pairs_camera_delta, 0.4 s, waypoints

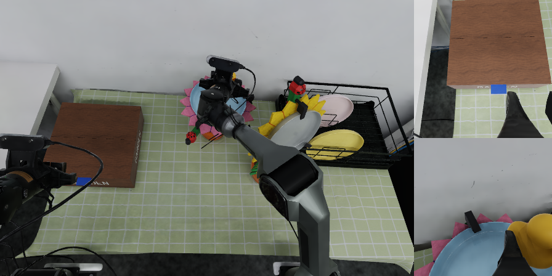R 66 -176 814, 25 -46 85, 96 26 -14, 39. L -348 67 607, -8 -13 99, 99 8 9, 29. Camera 893, 8 -47 -88

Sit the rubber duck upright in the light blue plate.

R: position x=-23 y=+28 z=+50 rotation rx=-0.1 ry=-2.2 rz=+0.9 grip=-6 | L: position x=+0 y=+0 z=+0 rotation rx=+0.2 ry=-0.1 rz=+0.0 grip=+1
